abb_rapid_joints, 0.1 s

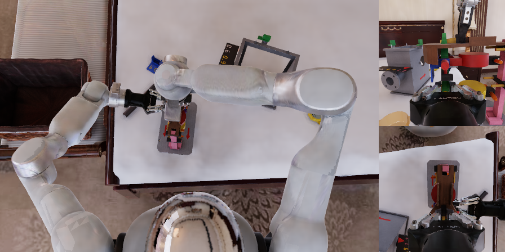R joints 49 77 -83 96 6 6 -68, 457 37 251, 17 -1 -98, 10 100 0, 12. L joints 9 -52 50 -53 -64 -28 72, 494 40 148, -9 -98 -17, -100 9 -1, 16. Camera 51 11 1278, 31 -1 -95, 0 -100 1
T_ROB_R: MoveAbsJ [49.0,76.9,-83.4,95.7,5.8,6.1,-67.6], vmax, fine, tool0;
T_ROB_R: g_MoveTo 11.6;
T_ROB_L: MoveAbsJ [9.2,-51.8,50.4,-53.5,-63.6,-27.7,72.1], vmax, fine, tool0;
T_ROB_L: g_MoveTo 15.8;

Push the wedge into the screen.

T_ROB_R: MoveAbsJ [48.7,76.9,-83.5,94.1,6.0,7.4,-67.7], vmax, fine, tool0;
T_ROB_R: g_MoveTo 0.0;
T_ROB_L: g_MoveTo 0.0;
